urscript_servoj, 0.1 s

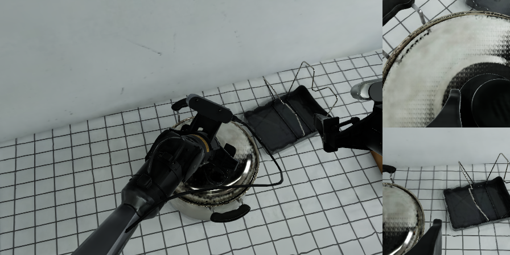R joints -3 52 -63 0 51 0, 271 -312 343, 80 -6 -59, -7 -100 1, 100. L joints -49 115 -106 3 46 -3, 365 -113 185, 41 -44 -80, -74 -68 -1, 63. Camera 23 37 834, 52 -16 -84, -30 -95 0
servoj([-0.0486, 0.8992, -1.0933, 0.0027, 0.8954, -0.0018]) # right
rq_move(0) # right
servoj([-0.8588, 2.0148, -1.8558, 0.0546, 0.8096, -0.0608]) # left
rq_move(95) # left

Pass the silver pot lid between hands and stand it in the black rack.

servoj([-0.8494, 2.0177, -1.8568, 0.0419, 0.7869, -0.0511]) # left
rq_move(97) # left
